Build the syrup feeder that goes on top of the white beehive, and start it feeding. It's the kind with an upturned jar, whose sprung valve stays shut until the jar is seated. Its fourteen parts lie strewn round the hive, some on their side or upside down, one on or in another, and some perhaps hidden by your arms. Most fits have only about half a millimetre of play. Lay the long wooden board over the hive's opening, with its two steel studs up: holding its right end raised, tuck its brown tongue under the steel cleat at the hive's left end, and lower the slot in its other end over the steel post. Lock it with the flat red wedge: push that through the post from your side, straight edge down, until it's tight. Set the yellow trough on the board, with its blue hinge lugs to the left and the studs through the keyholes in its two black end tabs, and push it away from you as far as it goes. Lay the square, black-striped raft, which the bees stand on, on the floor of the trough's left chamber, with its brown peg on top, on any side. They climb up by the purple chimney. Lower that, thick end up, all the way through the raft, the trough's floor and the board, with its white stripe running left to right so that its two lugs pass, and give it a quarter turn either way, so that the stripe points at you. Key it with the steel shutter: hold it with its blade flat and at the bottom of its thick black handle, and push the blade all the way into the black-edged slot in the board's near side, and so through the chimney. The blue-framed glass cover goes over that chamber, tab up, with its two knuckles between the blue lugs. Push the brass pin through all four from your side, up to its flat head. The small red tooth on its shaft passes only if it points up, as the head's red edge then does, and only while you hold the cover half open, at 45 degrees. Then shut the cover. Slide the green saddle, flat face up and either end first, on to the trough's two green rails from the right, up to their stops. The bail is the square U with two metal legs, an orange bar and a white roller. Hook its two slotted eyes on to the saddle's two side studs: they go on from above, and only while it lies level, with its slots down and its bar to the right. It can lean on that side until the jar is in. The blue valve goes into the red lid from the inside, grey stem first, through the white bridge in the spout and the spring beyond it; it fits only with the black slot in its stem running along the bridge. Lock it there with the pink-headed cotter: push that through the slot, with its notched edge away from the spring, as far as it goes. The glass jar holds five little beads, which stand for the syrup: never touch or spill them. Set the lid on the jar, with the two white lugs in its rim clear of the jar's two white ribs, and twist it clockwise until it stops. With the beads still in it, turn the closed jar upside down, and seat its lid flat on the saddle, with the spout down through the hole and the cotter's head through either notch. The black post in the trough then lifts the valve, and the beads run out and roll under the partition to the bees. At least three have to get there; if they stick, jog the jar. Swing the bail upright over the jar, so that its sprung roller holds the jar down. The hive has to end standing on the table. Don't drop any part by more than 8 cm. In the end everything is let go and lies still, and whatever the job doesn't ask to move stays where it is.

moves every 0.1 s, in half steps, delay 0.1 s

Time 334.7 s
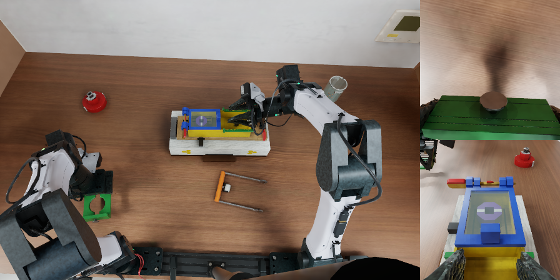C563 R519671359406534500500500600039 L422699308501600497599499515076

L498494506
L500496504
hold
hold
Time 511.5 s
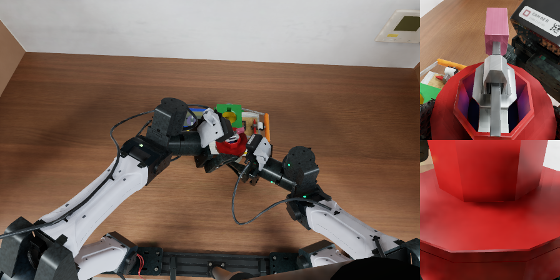C563 R519665327417519553553496585063 L519653327588542522524500403079

L500512502
L500512500
L502512500
L500512500
L502512500
L502510500
L502508502
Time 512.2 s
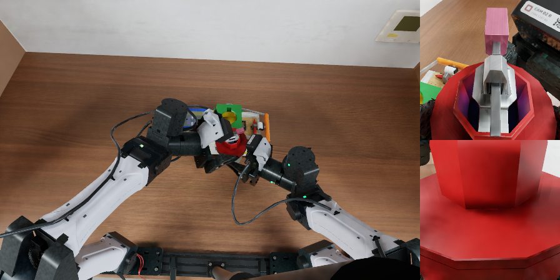C563 R519665327417520553553496585063 L519653327588543522524499403079

hold
hold
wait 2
L498506500500502500509
L498510500
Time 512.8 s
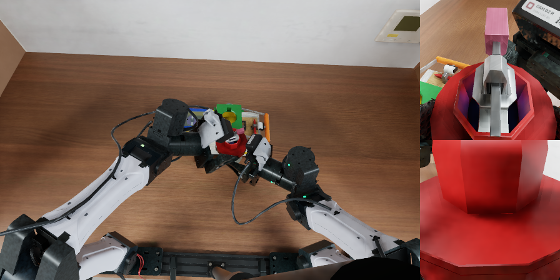C563 R519665327417520553553496585063 L519654328588543522525499403079

L496512500500506502500
L496514500500510502500
L496512500500516502500
R498496500 L498508498502518502500
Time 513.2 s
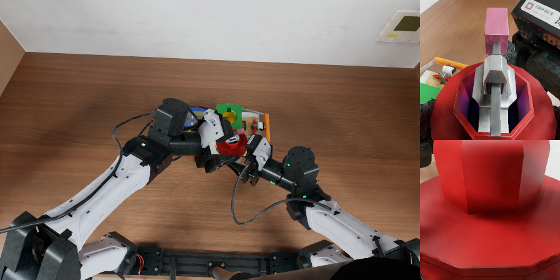C563 R519665327418521553553496584063 L520654328589542520522498403079

R498494500 L498508498504520504500
R498494500 L498508498506520504500
R498496500 L498506500506520504500
R498496500 L496506500504520504500
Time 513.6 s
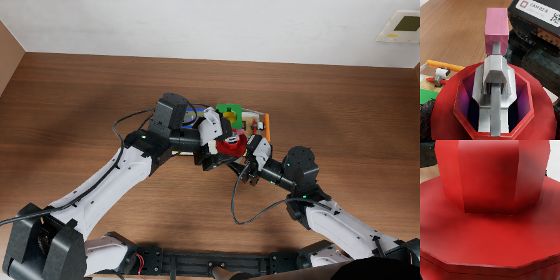C563 R519666327418521553553496585063 L520655328590542513515498401079

R498496500 L496506500506520504500
L496508500506518502500
L496506500506518502500
L496508500504518502500
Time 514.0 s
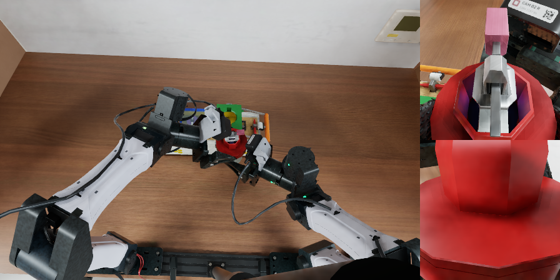C563 R519665327417520553553496585063 L520654328591542504505499400079

L498506502506518502500
L498504502506518502500
L498506502506514502500
L498504502506508502500
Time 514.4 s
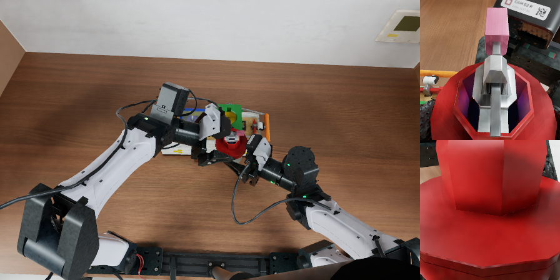C563 R519665327417520552553497585063 L520654327591542497497499400079

L496506502504504502500
L496506502
L498508502
L498506502
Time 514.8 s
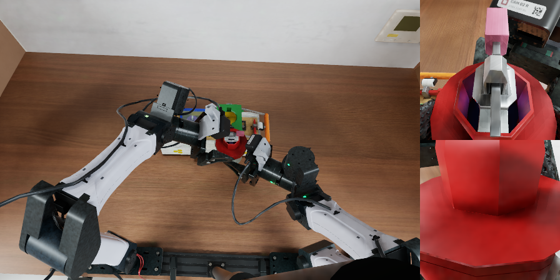C563 R519665327417520552553497585063 L519654327591542495494500400079

L498506502
L498506502
L498506502
L498506502
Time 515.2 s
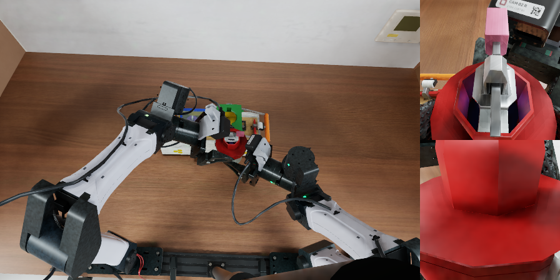C563 R519665327417520552553496585063 L519654327591542494493501400079

L498506502
L498506502
L498506502
R502498502500492500490 L498504502500502502500
R502498502500486500490 L500504500
R502494500500478500490 L502500500502506500500
R502488502502474502490 L502494500504508500500
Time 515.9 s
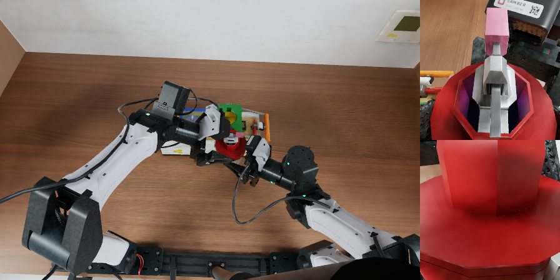C563 R518666326415521549550498587063 L519655327590543493492499400079

R502486502504472502490 L500490500504508500500
R500486502504472502490 L500490502504508498500
R500486500502470502490 L500490502504508498500
R500486500502470502490 L500490502504508498500
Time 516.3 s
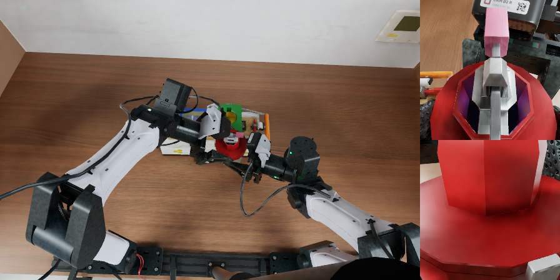C563 R518666327411521540540498592063 L519655327589544490489500401079

R502486498504470502490 L502488500504510498500
R502486498504470502490 L502488498504510496500
R502486496504470502490 L504488498506510496500
R502486496504468504490 L504488498506510496500
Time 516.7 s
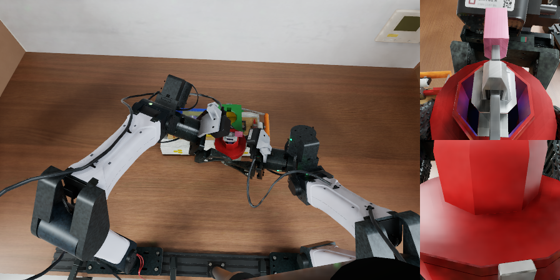C563 R518667327406523526527500596063 L519656328588545487485500401079

R504486496506468506490 L504486498504510496500
R504486496506468506490 L504486498504510494500
R504484494506476506490 L506486496504508494500
R504482494509482507490 L506482494504508494500
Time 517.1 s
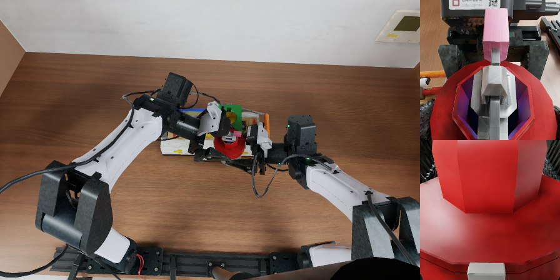C563 R518667328404525514515502599063 L519656329588546485483500401079

R503482490507486510490 L507482489504508494500
R503484488503488512490 L507484489504508494500
R503486488501488512490 L507486489502506494500
R503488486499488510490 L505488490500506494500
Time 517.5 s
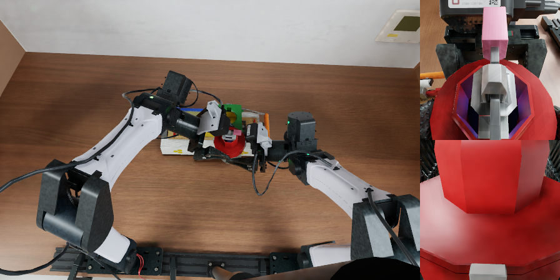C563 R518666329404525514514498599063 L518655329588546485482503402080

R503490484497488510490 L505490490498504494500
R501492488499490508490 L505490492500504494500
R501494490498494506490 L504492496
R499496492498496504490 L504494496
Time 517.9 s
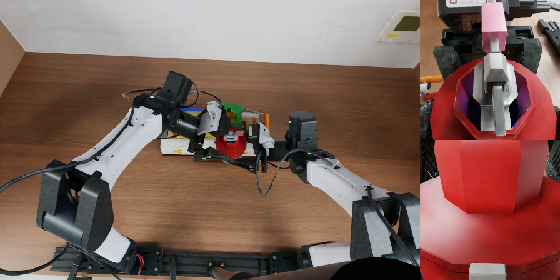C563 R519665327403522510510498599063 L519655328588544483480502402080

R500496494 L502496498500500498509
R498498494
R498500496
hold
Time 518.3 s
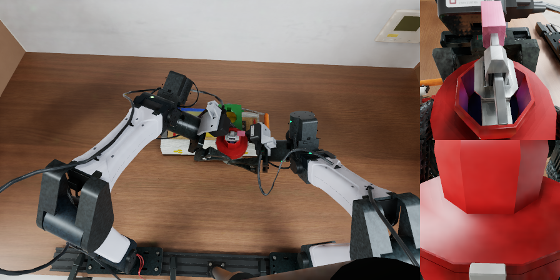C563 R519664327402520509509499600063 L519654328589543482479502402080

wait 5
R502504502
R502504502
R500504502 L500500500500500502490
R500504500 L500496500500500500490
R500504502
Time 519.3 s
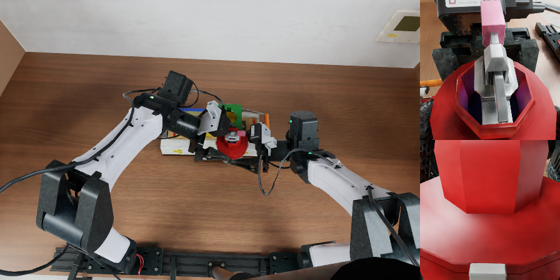C563 R519664327402519509508499600063 L519654327589543482479502402080

R502504502
R502504502
R500504502
R500504500498502498518
R502504502498502498518
R502504502500502498516 L500496500
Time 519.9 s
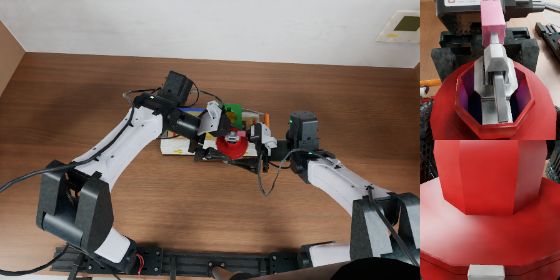C563 R519664327402519508508499600071 L519654327588544482479502402080

R502506502 L497486508502500494490
R500508500 L497484508501500492490
R500506500 L498484506501500492490
R514502499 L500484504499500492490
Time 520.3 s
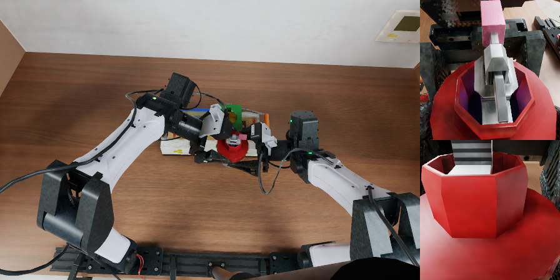C563 R519664327402519508508500600080 L520656326587546482478501402080

R528498498 L500486504499500492490
R548490499506500500500 L498488504
R564480501512498503500 L500492504
R565460505517500509500 L500494502
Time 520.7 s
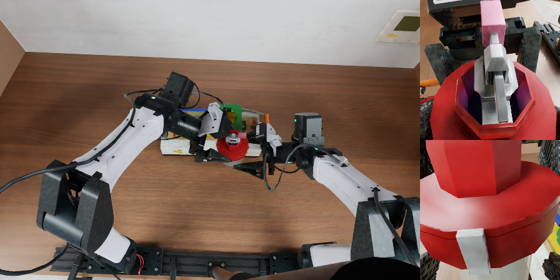C563 R524665325403523508511511599080 L520654326588543481478502402080

R557446514523504516500 L500496502
R540438523512510523500 L485490511487492493490
R526432524496516530500 L469484518475484486490
R517430515471520536500 L464480523464480481490
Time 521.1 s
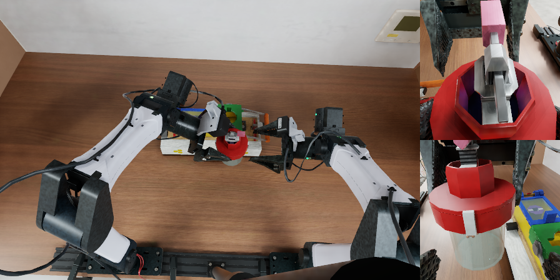C563 R533655330403515516516496599080 L518653328590540482480501402080

R516448495427518545500 L467484514456480477490
R520470503405520549506 L473482508450480476490
R523470510400524553506 L474478506446480476490
R527470518396526558500 L476472502442480476490
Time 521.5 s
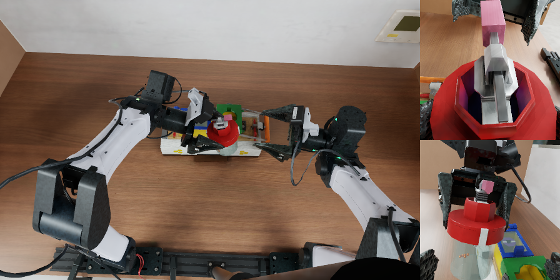C563 R535644333403503523522488597083 L514651334595528488491491401080

R530474526394530562500 L480470499438480474490
R531478536396532564500 L482476499430480477490
R529484544402532563500 L484486499414480480490
R530490550418534558500 L488494505406480481490
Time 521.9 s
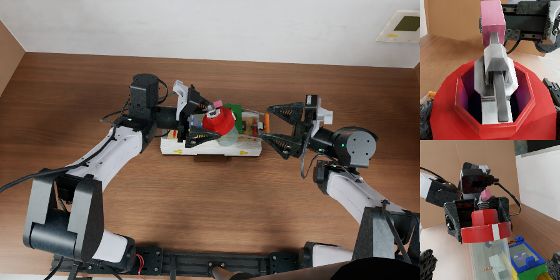C563 R537635334406490534530525592085 L510644338600507497498482402080

R529488546438534551500 L493498515404476481490
R529490542451536548500 L496504526402474481490
R531496542455536545500 L499512542402470479490
R507500548463528537500 L502508552410466476490
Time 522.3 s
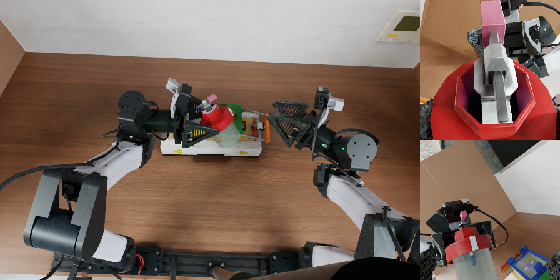C563 R541631339416482551533557575085 L509640336600496499497457410080

R488498553472522528500 L504500558418462474490
R487498541485516517500 L506494560426458471490
R500494532495516510500 L508492560432458469490
R508502525494512506500 L508490560436456469490
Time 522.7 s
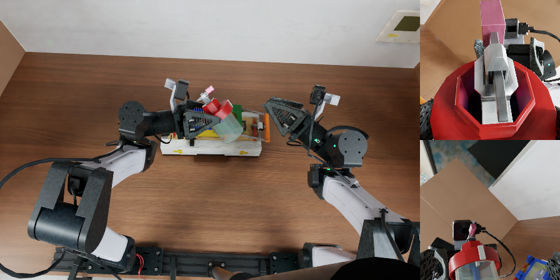C563 R539630344422479560531570564085 L510639340599489512500429429080

R505508520494508504500 L506486562440456468490
R503506516496506504500 L508484562441454466490
R501506516496506502500 L508478560445454466490
R501506512 L508476556447452466490
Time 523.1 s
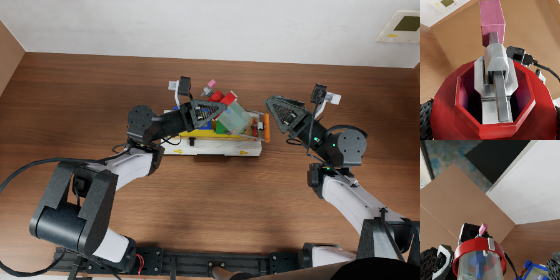C563 R540630346425479562532571563085 L514638345595484527499412452080

R501504508 L506470554452452467490
R500504504 L506460552456452467490
L504454550463454467490
L497448544474458470490
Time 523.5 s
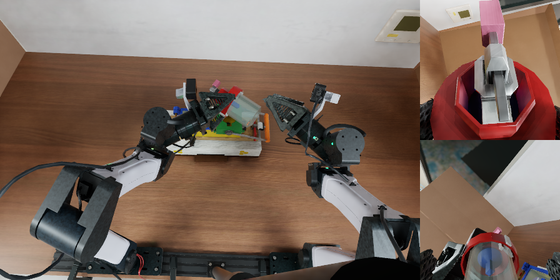C563 R540631347426479564532572561085 L518639349589485542496403475080

L495442542482462473490
L493440537488466477490
L496436530492468478490
L496438528495470480490
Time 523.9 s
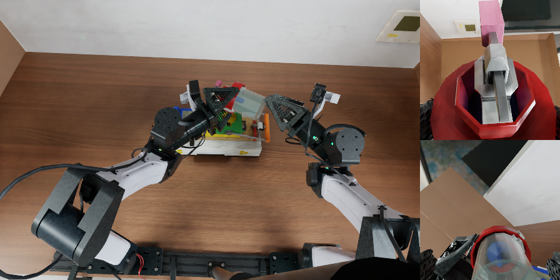C563 R540631347426479564532572561085 L521640353583488555491401492080

L498438526497472480490
L496436524497474480490
L494440523499476482490
L489446519503478484490
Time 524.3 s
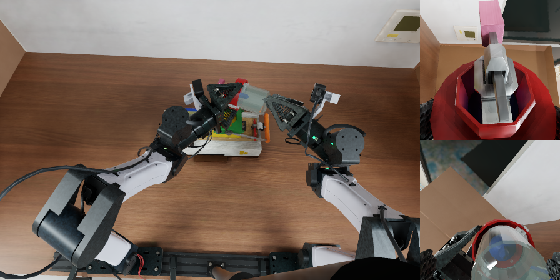C563 R540631347426479564532572561085 L524638354579489560488401497080

L487448515505480486490
L487450513505482488490
L487450513507484489490
L487450513507484489490
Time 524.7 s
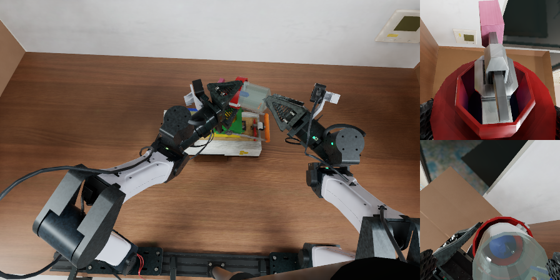C563 R540631347426479564533572561085 L524637355577488562486401499080

L487456511507486491490
L486468507506488494490
L490482507502490496490
L494494506500494498490
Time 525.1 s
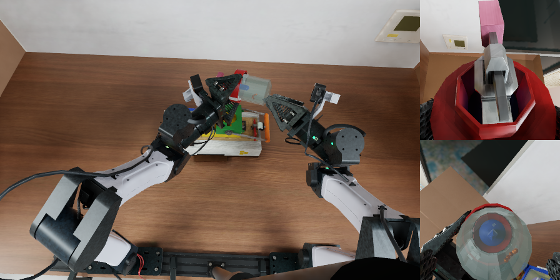C563 R540631347426479564533572561085 L523632356574484566483402495080

L498500504
hold
hold
hold
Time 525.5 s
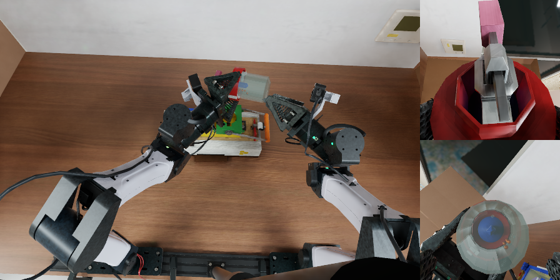C563 R540631347426479564533572561085 L522631357572483567482402494080

hold
hold
hold
hold
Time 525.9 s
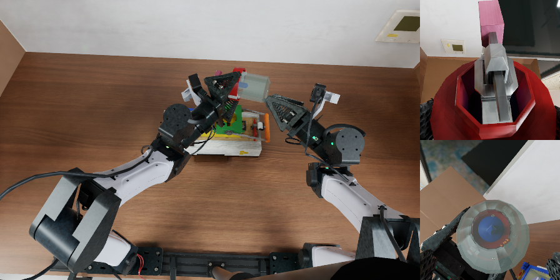C563 R540631347426479564533572561085 L522631357572483567482402494080

hold
hold
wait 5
R494500506498500502500
R489500511496500504500
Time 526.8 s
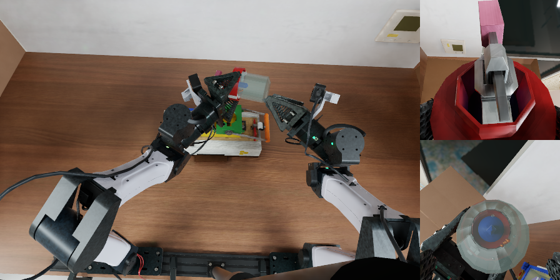C563 R540631347426479564533572561085 L522631357572483567482402494080

R485498517
R488500523494502504500
R488498525496504502500
R488498527496506502500
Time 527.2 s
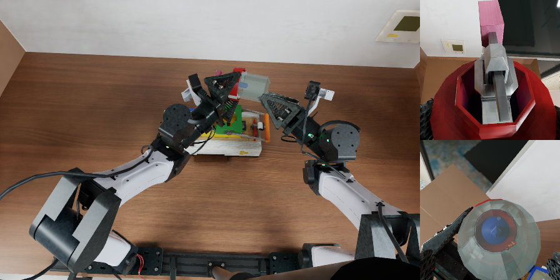C563 R536630348424479562530573562085 L522631357572483567482402494080

R495500520498506502500
R497500520500506502500
R497500520500506502500
R495498520500506502500
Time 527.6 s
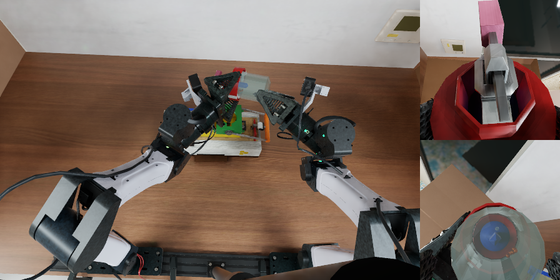C563 R534630350424480562530574561085 L522631357572483567482402494080

R495498518500506502500
R493498521500506500500
R493500521498506500500
R499502518500506500500
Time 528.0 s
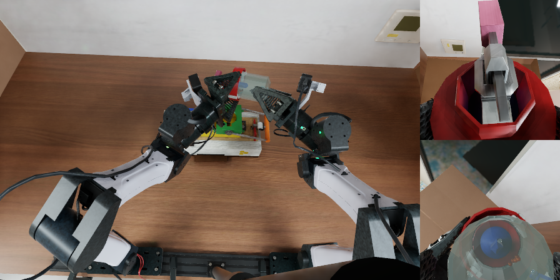C563 R532629352424479562530573561085 L522631357572483567482402494080

R503504514500506500500
R505506512498506502500
R505502510
R505504510
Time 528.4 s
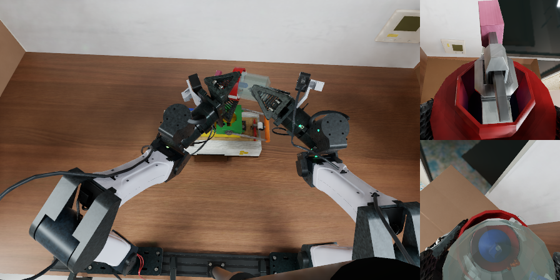C563 R532629352425480562530573561085 L522631357572483567482402494080

R505502508
R505502508
R502500504
hold
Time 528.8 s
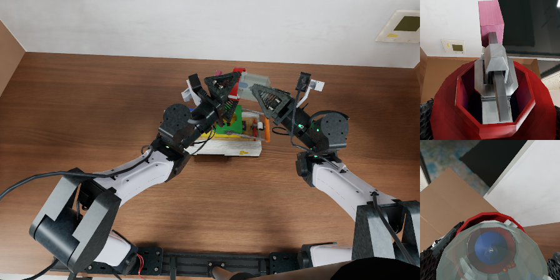C563 R532629353426480564531574560085 L522631357572483567482402494080

hold
hold
R500500500500500500460
R500500500500500500460
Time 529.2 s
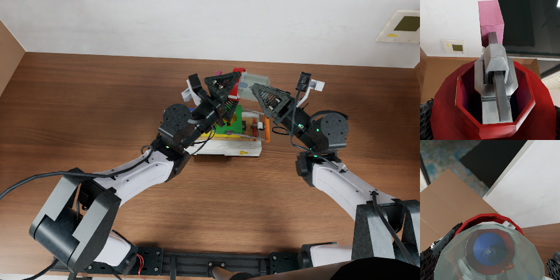C563 R532629354426479564531574560075 L522631357572483567482402494080

R500500500500500500460
R500500500500500500460
R500500500500500500460
R500500500500500500460
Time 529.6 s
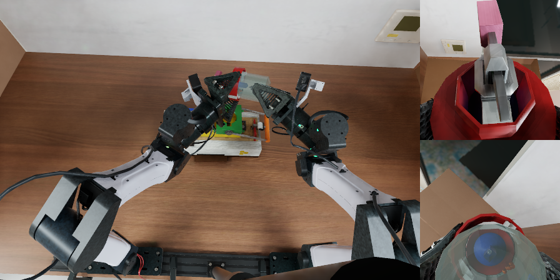C563 R532629354426479564531574560063 L522631357572483567482402494080

R500500498494500502490
R502500498488502503490
R502500498490502503490
R502496496494502504490 L500496498
R500496496496502504490 L498496498
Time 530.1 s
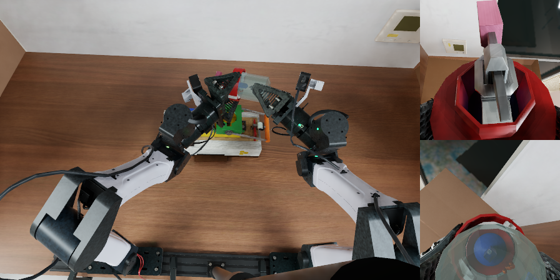C563 R532630354426481565532575558063 L522632357572484568482402496080

R500496496494502504490 L498496498
R500496496494502504490 L500496498
R502496496496500504490 L500496498
R502496496496500504490 L498496498
R500496496496500504490 L498496498
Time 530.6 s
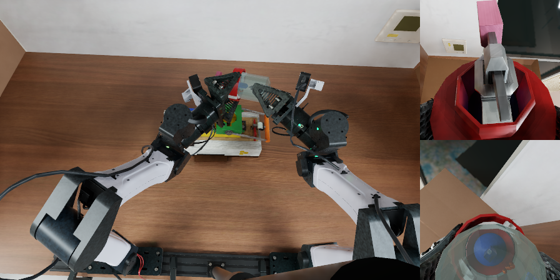C563 R532630354427482565532575557063 L522632357572484567482402496080

R502496496496500504490 L500496498
R502498496496500504490
R500500498494500504490
R500500498494500504490
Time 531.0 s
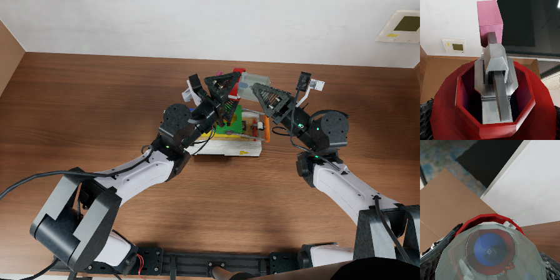C563 R532629354427481566533575558063 L522631357572483567482402495080

R500502498494500504490
R500502500494500504490
R502504500494500504490
R500504500494498504490
R500504500494498504490 L498502502502498502514
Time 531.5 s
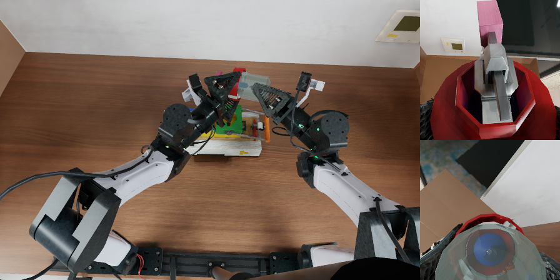C563 R532629353427481566533575558063 L522631357572483567481402495080

R500504500494498504490 L498502502502498502510
L498502502500498500507
R500500498513500489490 L500508502494500496500
R500498496517502485490 L500508502492502497500
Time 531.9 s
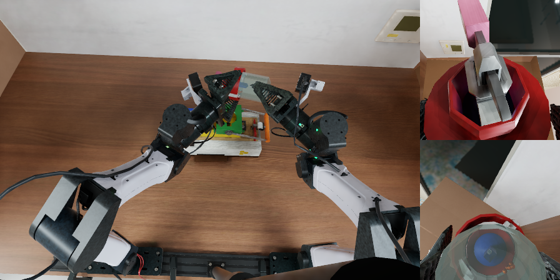C563 R533630354428482567525583550063 L522630357572482567484402491088

R500498496519502485490 L500508502492502497500
R500498496519502485490 L496508496492502497500
R500498498517502487490 L489510493494500496500
R500498500513502489490 L485510489
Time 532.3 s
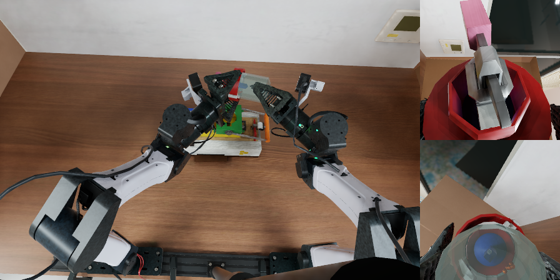C563 R532629353428481566527581552063 L522630356572482567483402492088

R502500502509502491490 L481514485
R502504504504502494490 L472518478
R502502504 L466522470
R502502506 L445530464500504504500
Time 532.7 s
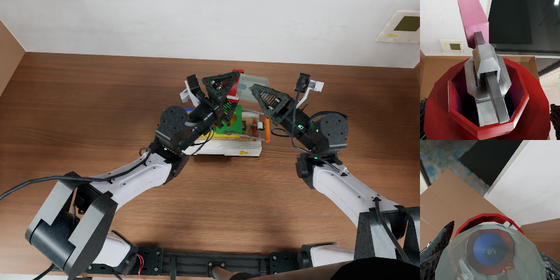C563 R532629352426481564529577557063 L521630354572482567482402493089

R504500506 L427538463503506508500
R504498506 L438536470503506510500
R500498506499500492490 L444550480505510518490
R498498506499498480490 L445570488510516525490
